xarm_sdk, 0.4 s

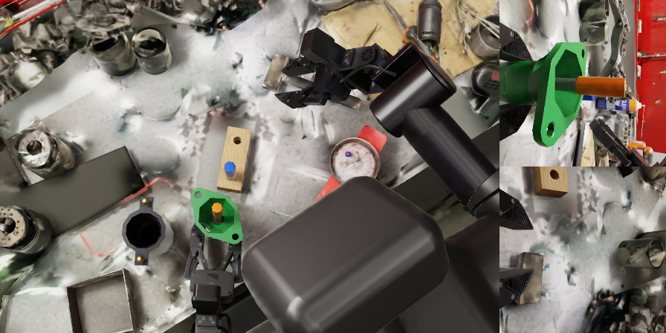R 433 -200 74, 45 47 -76, 71 -71 -2, 49. L 260 51 51, 81 -53 -26, -54 -84 0, 50. Camera 99 71 1203, 19 -11 -98, -49 -87 0
right.set_servo_cartesian([432.7, -200.1, 73.9, -178.3, -40.8, 43.9])
right.set_gripper_position(403)
left.set_servo_cartesian([260.0, 50.9, 50.8, 179.0, -75.2, -32.0])
left.set_gripper_position(411)

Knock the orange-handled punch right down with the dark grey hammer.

right.set_servo_cartesian([446.5, -220.1, 60.9, -179.3, -40.3, 41.0])
right.set_gripper_position(411)
left.set_servo_cartesian([259.4, 51.8, 48.9, 179.0, -74.8, -32.0])
left.set_gripper_position(58)
